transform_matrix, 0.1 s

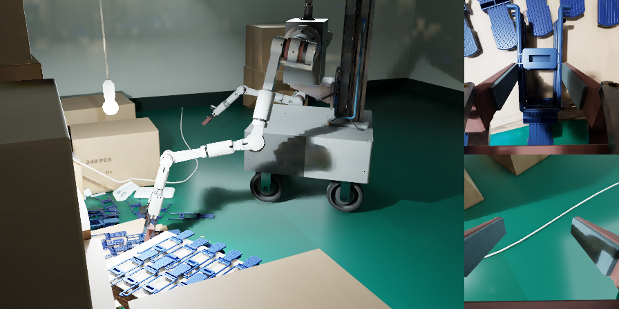R 703 -388 211, 72 2 -69, -1 -100 -4, 78. L 550 766 81, 25 17 -95, 53 -85 -1, 55. Base. Head 58 49. Camera -191 2133 975, 26 -90 -34, -96 -27 0
right matrix: 0.692 -0.007 0.722 0.703 -0.033 -0.999 0.021 -0.388 0.721 -0.038 -0.692 0.211; gripper: 0.078
left matrix: 0.811 0.529 0.252 0.550 0.502 -0.849 0.166 0.766 0.302 -0.009 -0.953 0.081; gripper: 0.055
base: 0.000 0.000 0.000
head: 1.019 0.859

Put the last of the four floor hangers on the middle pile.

right matrix: 0.691 -0.008 0.723 0.703 -0.033 -0.999 0.020 -0.388 0.722 -0.038 -0.691 0.212
left matrix: 0.811 0.528 0.251 0.551 0.502 -0.849 0.163 0.766 0.300 -0.006 -0.954 0.079; gripper: 0.068
head: 1.017 0.860
